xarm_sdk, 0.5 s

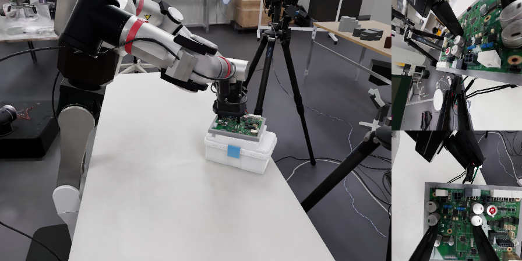R 419 -38 168, 14 28 -95, 90 -44 0, 60. L 500 65 157, 38 -76 -52, -68 15 -72, 7. Camera 124 -1061 749, 14 85 -51, 99 -16 0
right.set_servo_cartesian([419.0, -37.7, 168.2, 180.0, -18.4, 64.1])
right.set_gripper_position(590)
left.set_servo_cartesian([499.9, 64.5, 156.6, -126.1, -27.6, -134.6])
left.set_gripper_position(66)

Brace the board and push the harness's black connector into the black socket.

right.set_servo_cartesian([416.6, -39.3, 165.2, 180.4, -18.0, 63.8])
right.set_gripper_position(589)
left.set_servo_cartesian([495.4, 57.3, 155.2, -126.3, -27.6, -134.9])
left.set_gripper_position(0)
